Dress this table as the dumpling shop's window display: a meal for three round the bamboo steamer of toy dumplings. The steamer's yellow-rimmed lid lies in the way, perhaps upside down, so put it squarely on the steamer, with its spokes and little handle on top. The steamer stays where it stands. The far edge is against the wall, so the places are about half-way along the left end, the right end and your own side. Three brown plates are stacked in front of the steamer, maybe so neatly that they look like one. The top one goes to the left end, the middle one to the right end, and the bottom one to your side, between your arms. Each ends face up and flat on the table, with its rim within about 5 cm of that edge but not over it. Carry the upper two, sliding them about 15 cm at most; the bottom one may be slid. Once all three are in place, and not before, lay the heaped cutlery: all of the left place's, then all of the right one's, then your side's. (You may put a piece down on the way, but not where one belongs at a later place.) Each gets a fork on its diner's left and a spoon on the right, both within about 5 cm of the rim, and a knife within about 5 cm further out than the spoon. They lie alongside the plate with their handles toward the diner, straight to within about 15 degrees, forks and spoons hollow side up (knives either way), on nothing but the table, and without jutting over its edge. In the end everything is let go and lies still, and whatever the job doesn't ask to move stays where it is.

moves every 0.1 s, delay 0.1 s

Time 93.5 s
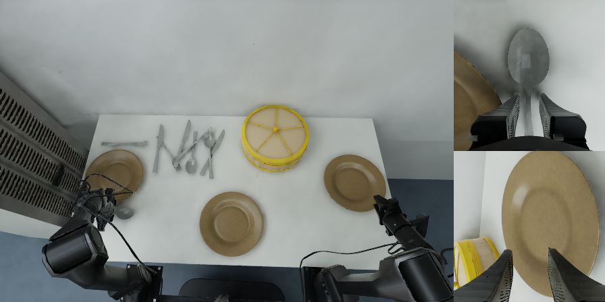C565 R620725308492557582523581446028 L386745302482598504495503400025

hold
hold
L500486499
L500473499
L503466507500505500500
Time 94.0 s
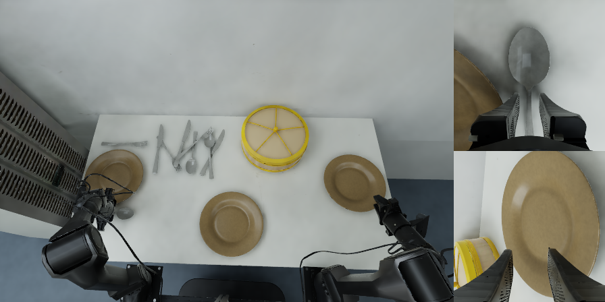C565 R620725308492557582523581446028 L386743302481598505495504400025

L507465516499511500500
L512472525500517500500
L516478531500522499500
L518484534500524499500
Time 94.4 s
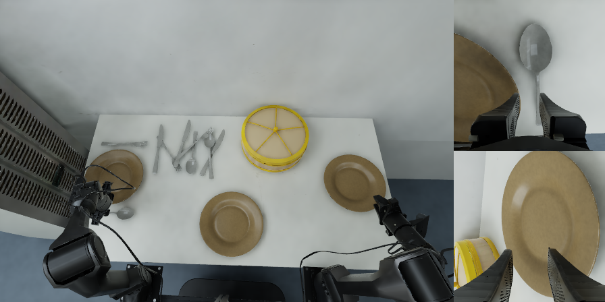C565 R620725308492557582523581446028 L388734308482598506480503402025

L520487534499525500500
L522492534499525500500
L523494534499525500500
L523496534499525499500
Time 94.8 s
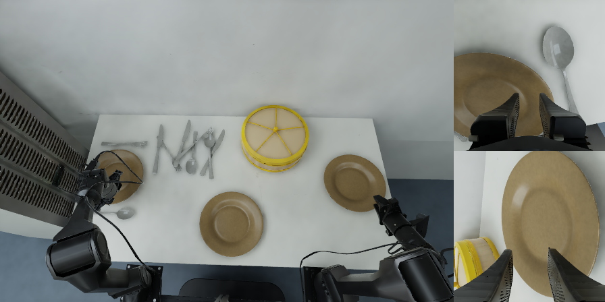C565 R620725308492557582523581446028 L393731319484598511454502411025

L524498534499525499500
L525499534499525499500
L525499535500525500500
L525498536500525500500
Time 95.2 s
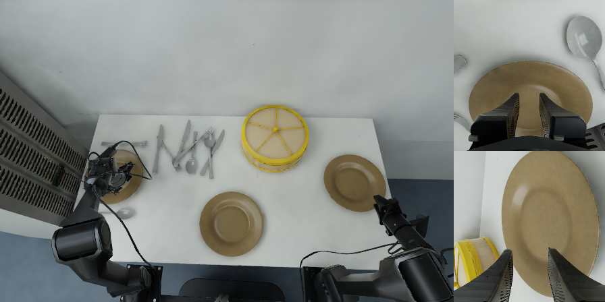C565 R620725308492557582523581446028 L400732330487598513432501427025

L524498537500525500500
L524496536499525500500
L523495536499525500500
L524493535500525500500
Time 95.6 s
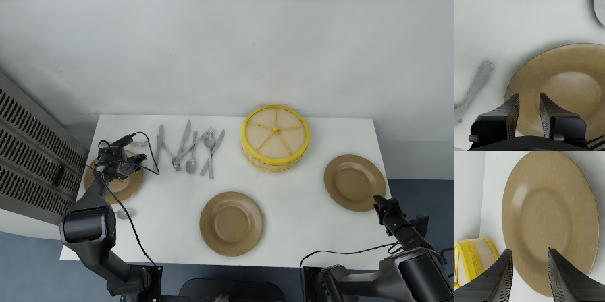C565 R620725308492557582523581446028 L406733341491598516414500448025

L524493534500525500500
L526493532500525500500
L526493532500525500500
L526494528500524500500
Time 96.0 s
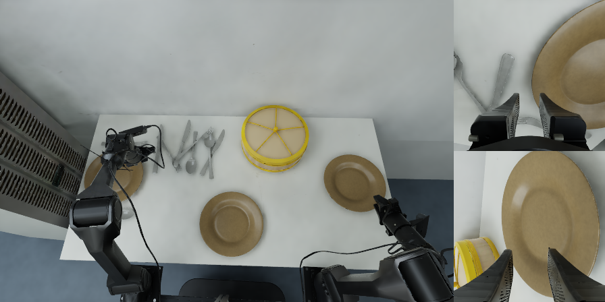C565 R620725308492557582523581446028 L412732352494598517404499473025

L524495524501521499500
L522496519501518499500
L517500514501513499500
L514504510500509499500
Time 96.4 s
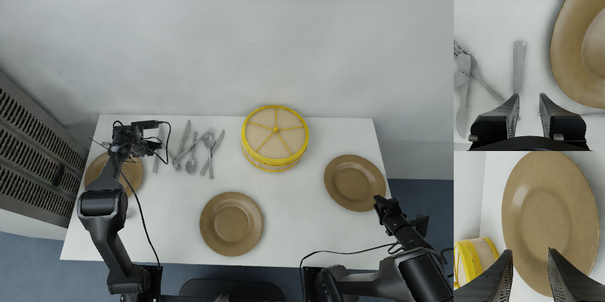C565 R620725308492557582523581446028 L417733359498598518400499493025

L511505507500506499500
L510504507501504499500
L510503507502504499500
L509502509503504499500
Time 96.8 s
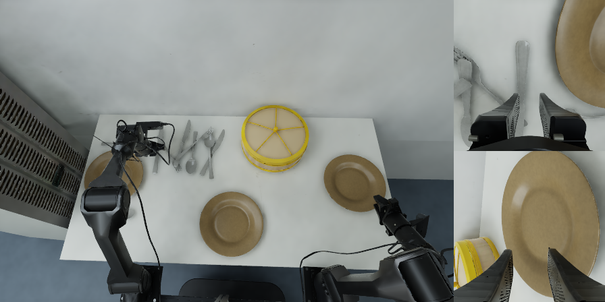C565 R620725308492557582523581446028 L418736359499599516400499498025

L509502509503504499500
L509502507502504499500
L508499506502503499500
L507497505
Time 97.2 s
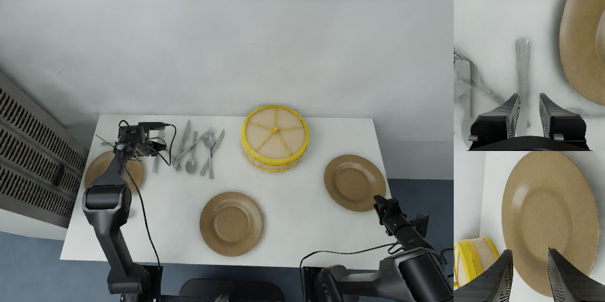C565 R620725308492557582523581446028 L419738360499599517400499501025

L507496505
L507496504
L507496504
L506496504
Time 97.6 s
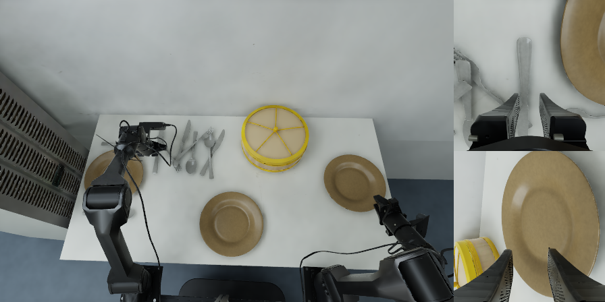C565 R620725308492557582523581446028 L420738361500598517400499501025

L503496503
L501497503
L500498501
hold
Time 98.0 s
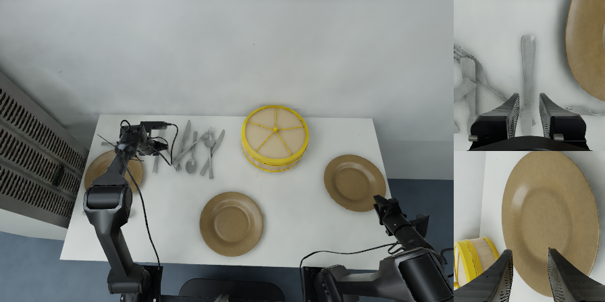C565 R620725308492557582523581446028 L421737361500598518400500502025

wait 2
L500506501500500500506
L500513501500500500506
L500517501
L500521499
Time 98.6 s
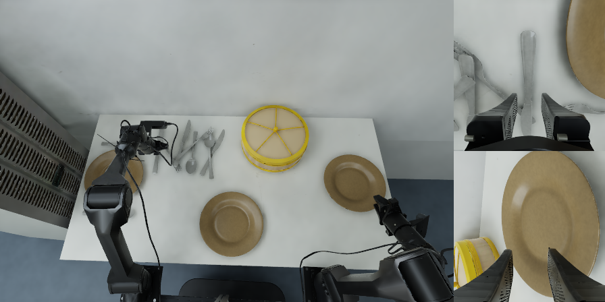C565 R620725308492557582523581446028 L421738363500598520400500502031

L500521496
L500516495
L500514495
L501514495
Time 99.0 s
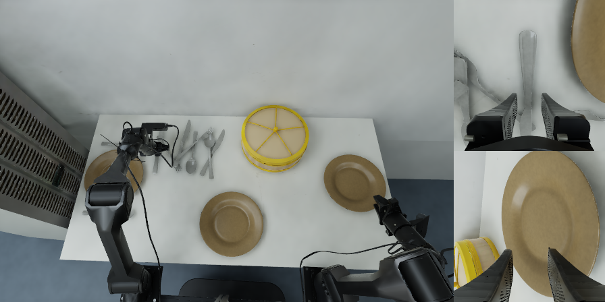C565 R620725308492557582523581446028 L420742363500598520400500502031

L500516495
L500517495
L500515495
L500512495
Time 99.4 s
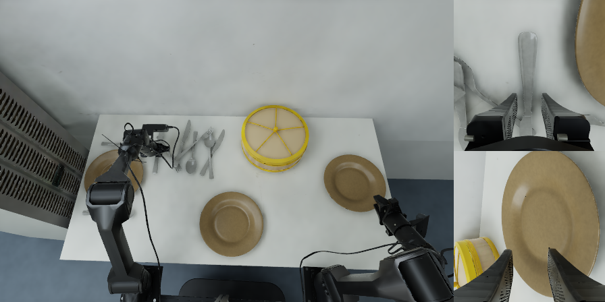C565 R620725308492557582523581446028 L420745363500598520400500502031

L501509495
L501508495
L501507494
L500507495
L500507495
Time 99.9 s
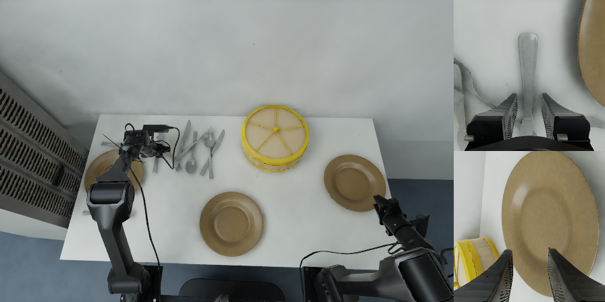C565 R620725308492557582523581446028 L421746363500598520400500502031

L500506495
L500504497
L500503497
L500503497
L500503497
L500503498
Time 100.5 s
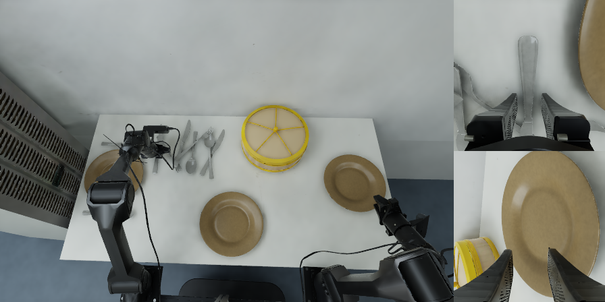C565 R620725308492557582523581446028 L421746362500598520400500502031

L500502498
L500502498
L500502498
L500502498
L500502498
L500502498
L500502498
L500502498
L500502498
L500501498499500500470
L500501499499500500470
L500502499499500500484
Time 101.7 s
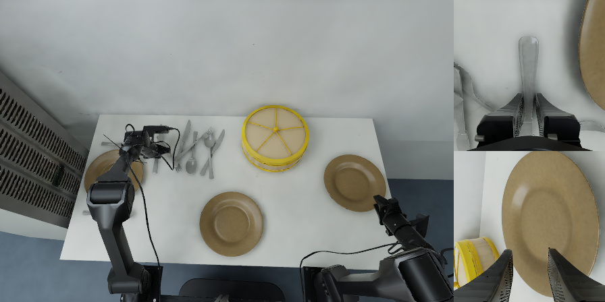C565 R620725308492557582523581446028 L421746362500598520400500502014

L500501500500500500486
L500501500500500500486
L500501500500500500486
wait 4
L500487499
L500473499
L502463496499503500490
L503454495500505501490
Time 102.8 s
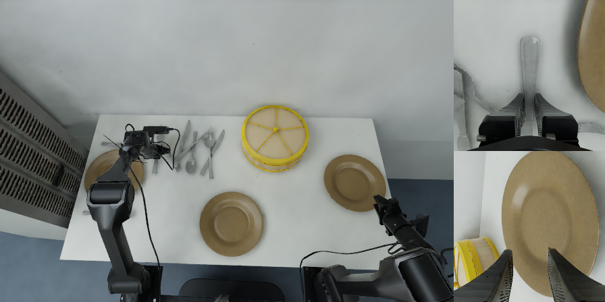C565 R620725308492557582523581446028 L421745359501599515400500502014

L507456494503513502490
L510461493506519502490
L511471489507523502490
L511479484505525502490
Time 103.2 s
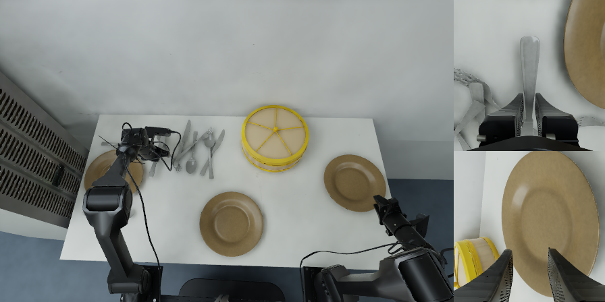C565 R620725308492557582523581446028 L423738353502599510402500520014

L510482483506525502490
L509482484508525501490
L508482484509525501490
L507481483509525501490
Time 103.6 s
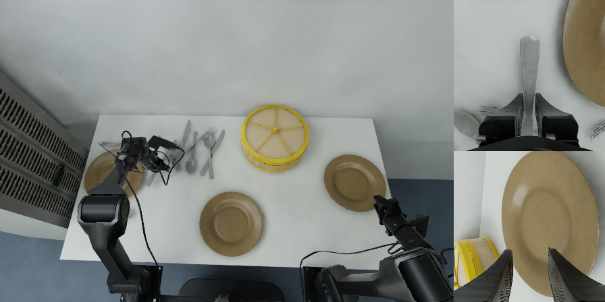C565 R620725308492557582523581446028 L426739342505600508411501546014

L507481482509525501490
L507480481509525500490
L507480480509525500490
L507481480510525501490
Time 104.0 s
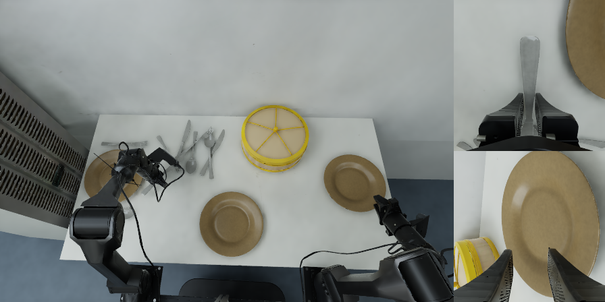C565 R620725308492557582523581446028 L428737331508599507428501569014

L508483481509525501490
L509484481509525501490
L510486482509525501490
L510489482508525501490
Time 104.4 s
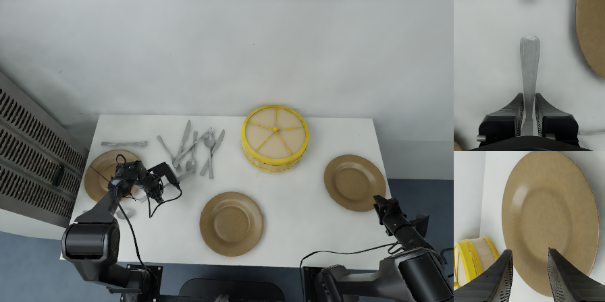C565 R620725308492557582523581446028 L431736321510599506450500587014

L509494487508522501490
L509497490508520501490
L506503499508513500490
L504505506508508500490
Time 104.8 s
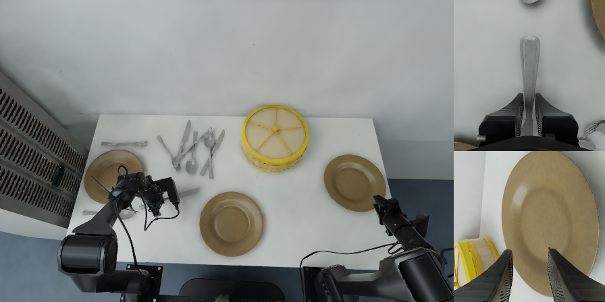C565 R620725308492557582523581446028 L433739312511599504471499596014

L503505511507504500490
L502501513507502500490
L501500513506500499490
L501500512506500499490
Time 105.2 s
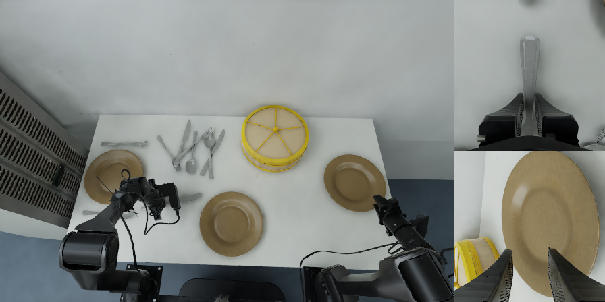C565 R620725308492557582523581446028 L434743312512599505475498597014

L500501512506500500490
L500501513506500500490
L500500513506500500490
L500500513506500500490
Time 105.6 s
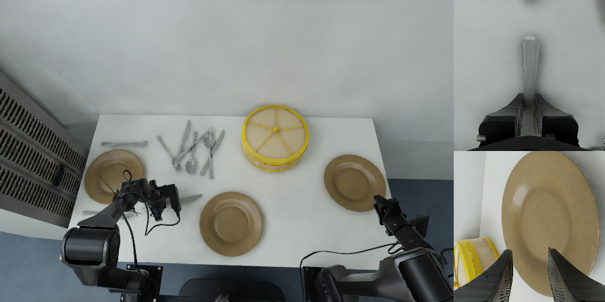C565 R620725308492557582523581446028 L434746312512599506475497597014

L500498512505499500490
L500496511505499500490
L500495511505500500490
L500495511505500500490
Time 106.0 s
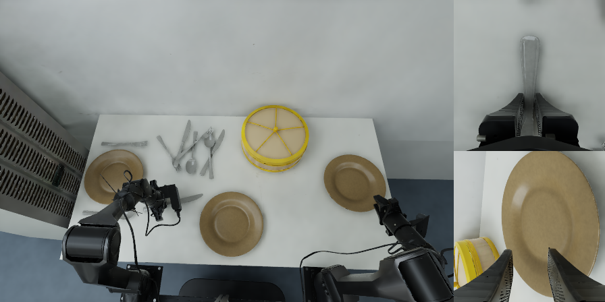C565 R620725308492557582523581446028 L434746313512599506475497597014

L500495511505500500490
L500495511505499500490
L500495510504499500490
L500495510504499500490
L500495510504500500490
L500490509504500500514
L500484509504500500513
L500480509504500500510
L500476509504500500500
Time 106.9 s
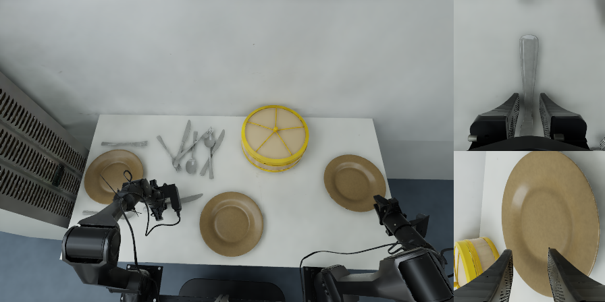C565 R620725308492557582523581446028 L434745314513599508475495597026

L500474507
L500473505
L500466504500501503500
L501459502499501506500
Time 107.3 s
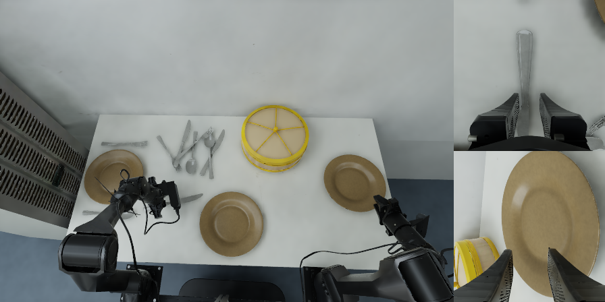C565 R620725308492557582523581446028 L435739314512599509475495597026

L498459500497500512500
L494463498496499517500
L493483500495498517500
L494497502496498515500
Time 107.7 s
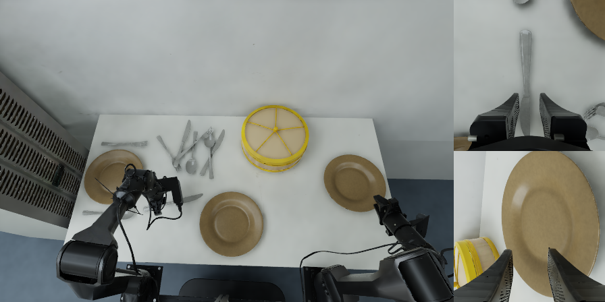C565 R620725308492557582523581446028 L434730314498600503477496597026

L496506503497499512500
L497507504498499510500
L498502505499499507500
L498500506498499509500
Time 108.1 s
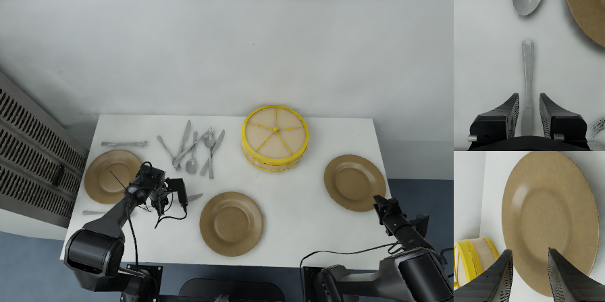C565 R620725308492557582523581446028 L434734313487599498476499597026

L499499505497500511500
L498500505496500513500
L497500505497499513500
L496500507499498512500
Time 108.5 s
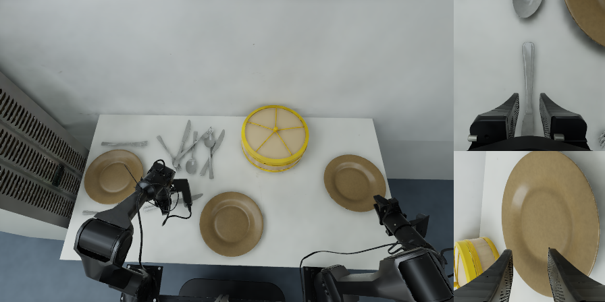C565 R620725308492557582523581446028 L434737313475596492477502597026

L497498507501498509500
L497495506502498505500
L498493505502499503500
L498492505
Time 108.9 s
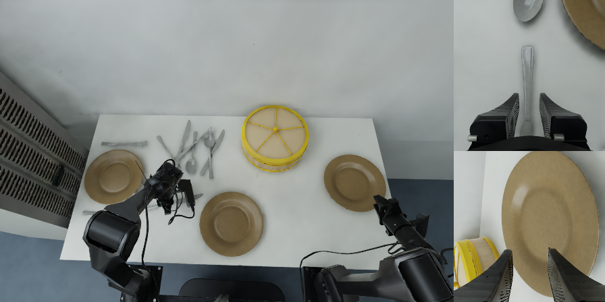C565 R620725308492557582523581446028 L434738313469595491476501597026

L499492505
L499492506
L499494505
L499496503
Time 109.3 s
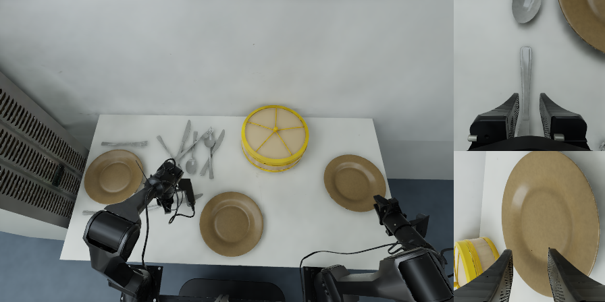C565 R620725308492557582523581446028 L434737315467594491475500597026

L499497501
L500498501
hold
hold
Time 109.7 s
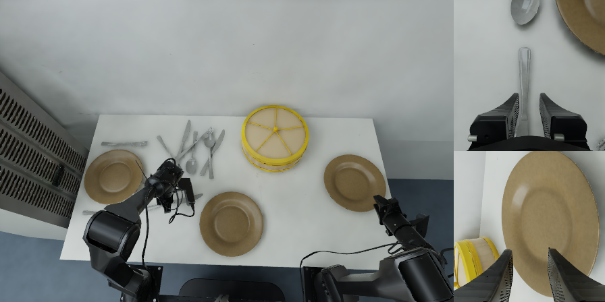C565 R620725308492557582523581446028 L433736315467594492475500597026

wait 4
L500507500500500500506
L500514501500501500506
L500519501
L500521500
L499520498
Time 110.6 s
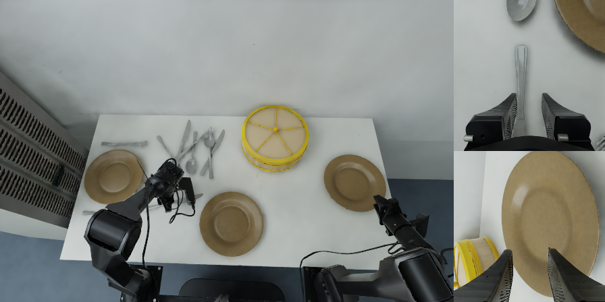C565 R620725308492557582523581446028 L434739316467594493476499597031

L499515497
L499514497
L499514496
L499515496
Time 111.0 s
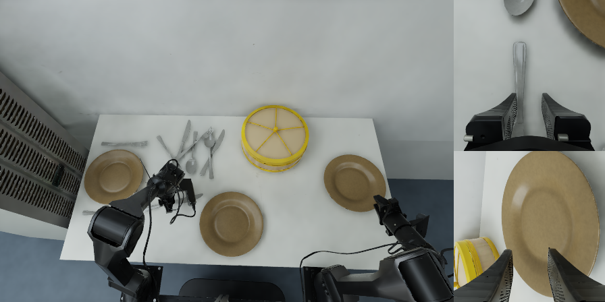C565 R620725308492557582523581446028 L434742316467594493476498597031

L499515496
L499515497
L499512496
L500510496
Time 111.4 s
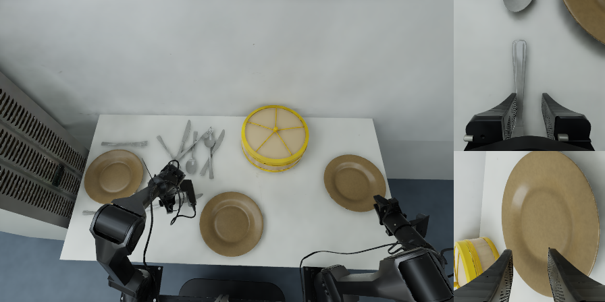C565 R620725308492557582523581446028 L434744316467594493476498597032

L499510495
L499510495
L499510495
L499510495
L499509495
L499509495
L499504495
L499499495
L499495495
L499491496
L498492492
L497494489
L498501491
